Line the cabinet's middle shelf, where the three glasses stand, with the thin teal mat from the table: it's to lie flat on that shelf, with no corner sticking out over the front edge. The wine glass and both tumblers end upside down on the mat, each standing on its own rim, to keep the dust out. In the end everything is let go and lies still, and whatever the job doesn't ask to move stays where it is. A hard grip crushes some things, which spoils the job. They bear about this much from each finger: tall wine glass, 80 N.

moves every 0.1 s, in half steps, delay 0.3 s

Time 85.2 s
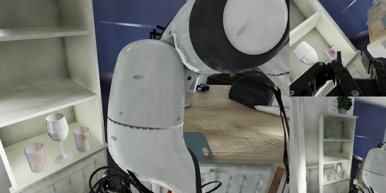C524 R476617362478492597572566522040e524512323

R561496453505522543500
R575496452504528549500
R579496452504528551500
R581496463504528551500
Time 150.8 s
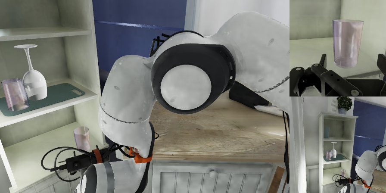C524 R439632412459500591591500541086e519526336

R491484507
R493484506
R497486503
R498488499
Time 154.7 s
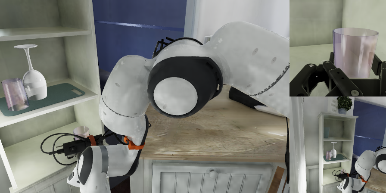C524 R431630428459500591591500541061e519531343

R504502495
R504502495
R503502497
R505496498
R504490500
R504480500
R504470500
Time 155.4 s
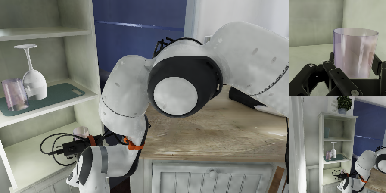C524 R431630428459500591591500541061e519531343

R504470500
R504470500
R506470500
R506470500
R506472502
R504478501
R504488501
hold
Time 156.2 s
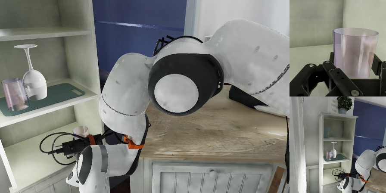C524 R431629427459500591591500541061e520529343

R500504500
R497506501
R496504500
R496504500
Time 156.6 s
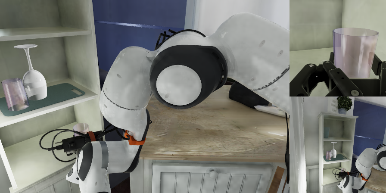C524 R432626427459500591591500541061e520526342

R496502500
R504500484
R511498466
R524494439498500506490
R537488418496500511490
R545480414496502516490
R551476415491506529490
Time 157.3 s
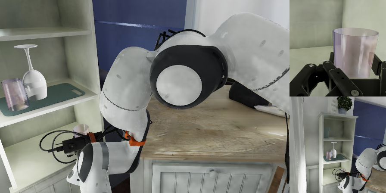C524 R432627426458501591591499542061e520526341

R555474421485506539490
R551472430481508548490
R549470440477506553490
R543464450476508555490
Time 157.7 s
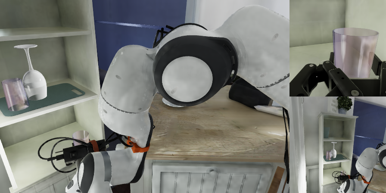C524 R435627414456501590590507544061e521522337

R538458459476506555490
R532450468478508556490
R527446474478508556490
R523442479478508556490
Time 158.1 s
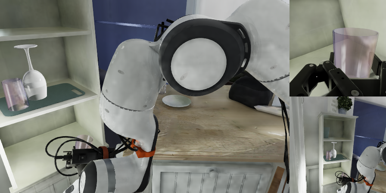C524 R439625404456502590585532541061e522517334

R521440485476506555490
R519438490476506555490
R517436494476508555490
R517434496476508555490
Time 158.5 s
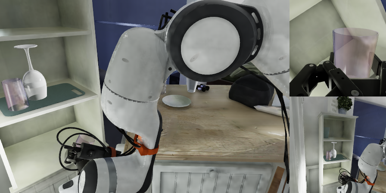C524 R440619400456501590574558536061e524512333

R516434498476508555490
R517436496476508555490
R517436496474508554490
R517438496474506554490
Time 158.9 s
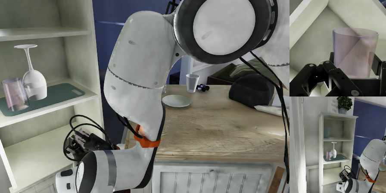C524 R439612399456500590556578527061e527507334

R517438496474506554490
R514438497474506554490
R514440497474506554490
R512440496474506554490
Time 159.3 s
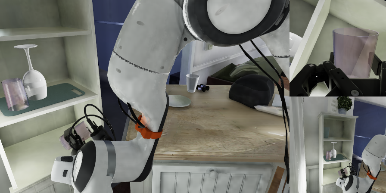C524 R438604398456500590534593517061e531501334

R512442496474506554490
R512442498472506554490
R512442498472506554490
R512444498472506554490
